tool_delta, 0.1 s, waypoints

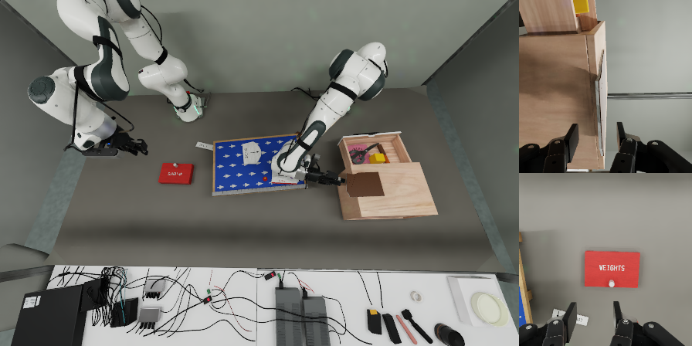R -544 659 335, 0 100 0, -100 0 1, 43. L 366 845 244, 95 3 -30, 3 -100 -1, 46. Camera 1054, -4 94 33, 100 4 0

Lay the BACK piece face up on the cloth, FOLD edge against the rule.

R500500500499500500501 L492510500496501500499
